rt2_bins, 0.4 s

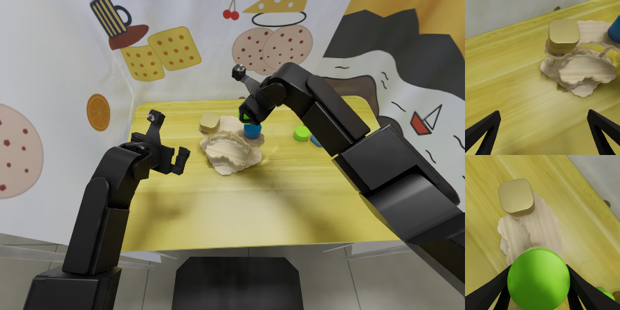R 623 -21 217, 28 39 -88, 83 -57 1, 55. L 519 193 189, 67 -24 -71, -34 -94 0, 98. Base. Camera 219 22 668, 50 0 -86, 1 -100 0

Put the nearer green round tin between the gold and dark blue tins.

0 148 165 113 129 129 127 133 128 128 128 128 128 128 0 128 128 128
